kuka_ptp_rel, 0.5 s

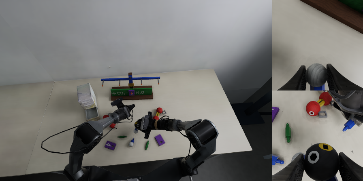R joints 25 98 -28 -63 -38 18, 250 -49 90, 31 75 -59, 95 -27 15, 49. L joints -45 121 -76 35 37 -97, 378 46 57, 49 7 -87, 40 -90 15, 29. Camera -87 -25 983, 56 -3 -83, -9 -100 -3

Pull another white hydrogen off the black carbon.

R: GRIP(4.9)
L: PTP_REL {A1 -0.17, A2 2.17, A3 0.44, A4 2.38, A5 -1.63, A6 -2.74}
L: GRIP(0.0)
